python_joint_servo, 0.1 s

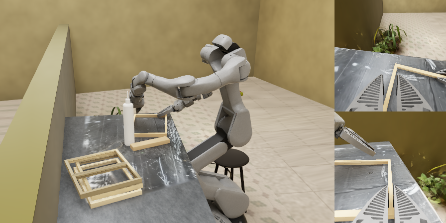R joints -148 -15 -10 -160 12 -14 -40, 281 -291 20, 80 -32 -50, -37 -93 0, 13. L joints -6 14 83 -85 -53 43 -34, 458 -275 67, -6 -69 -72, -100 7 1, 36. Camera 914 1629 780, -32 -88 -34, -94 34 0
right.servo_j([-2.584, -0.255, -0.176, -2.785, 0.216, -0.251, -0.707])
right.gripper.move(0.013)
left.servo_j([-0.106, 0.241, 1.455, -1.487, -0.920, 0.752, -0.590])
left.gripper.move(0.036)

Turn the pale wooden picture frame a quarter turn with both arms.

right.gripper.move(0.000)
left.servo_j([-0.073, 0.293, 1.430, -1.558, -0.948, 0.764, -0.524])
left.gripper.move(0.038)
